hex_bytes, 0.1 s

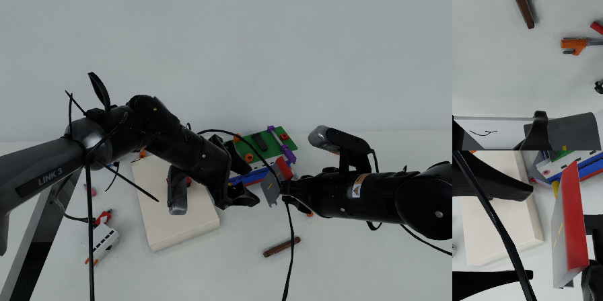R 101 394 265, -46 73 51, 87 47 11, 10. L 26 404 295, 67 74 5, -9 2 100, 61. Camera 585, -2 73 68, 100 3 0

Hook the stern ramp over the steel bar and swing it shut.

7E28927B37A980C7D6FFF80580A8087FE82C88464F
